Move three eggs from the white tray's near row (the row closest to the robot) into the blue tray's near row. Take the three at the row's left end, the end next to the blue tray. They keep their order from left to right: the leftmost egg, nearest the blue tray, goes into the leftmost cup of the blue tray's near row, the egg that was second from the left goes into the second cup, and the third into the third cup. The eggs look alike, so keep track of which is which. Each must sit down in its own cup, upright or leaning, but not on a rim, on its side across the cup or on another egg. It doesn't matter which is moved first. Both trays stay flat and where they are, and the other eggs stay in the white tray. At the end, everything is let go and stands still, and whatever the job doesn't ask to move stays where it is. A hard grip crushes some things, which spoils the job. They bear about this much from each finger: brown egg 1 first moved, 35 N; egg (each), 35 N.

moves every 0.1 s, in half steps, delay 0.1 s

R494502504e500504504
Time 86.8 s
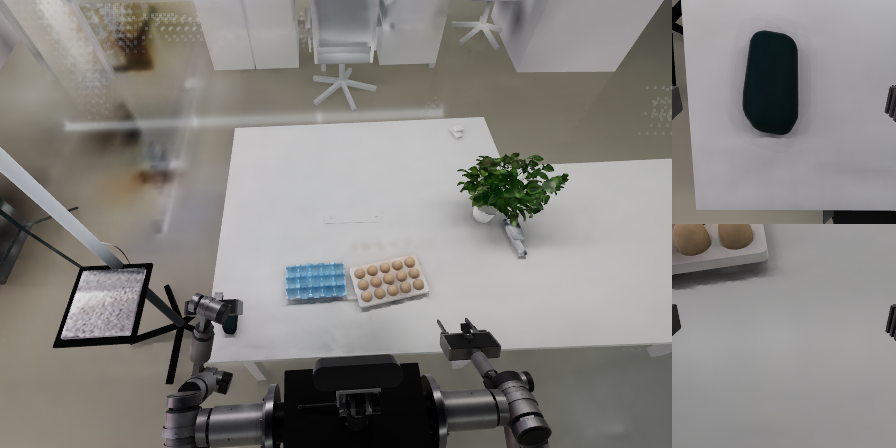C557 R601815358493563577600503506092e624793237 L403815367498596527600501503092e398798310

R473506513500494504500e497514518 L504500502
R449514524500486508500e496524536 L504500502
R424518534497480512500e495534556
R402520543497476514500e492542578
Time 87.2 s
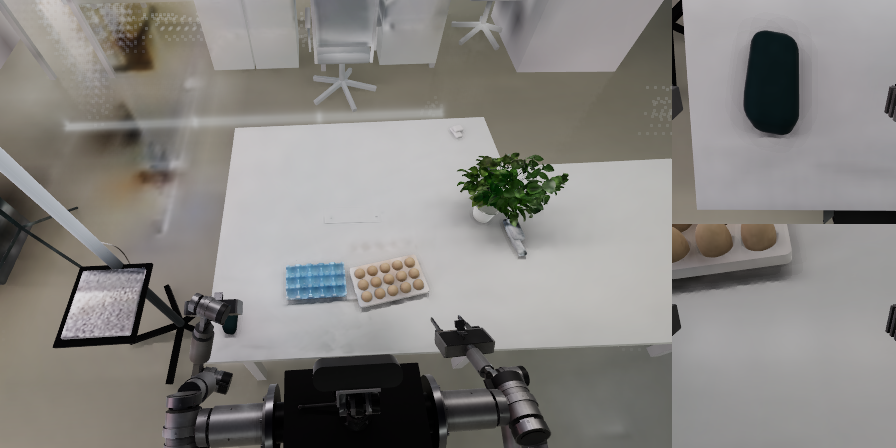C557 R591818363483563575599509514092e623798245 L403815367498596527600501503092e398798310

R383518550499470512500e491542592
R371514550500464510500e491540606
R365508549498460506500e490534620
R366504545500456502500e492526632
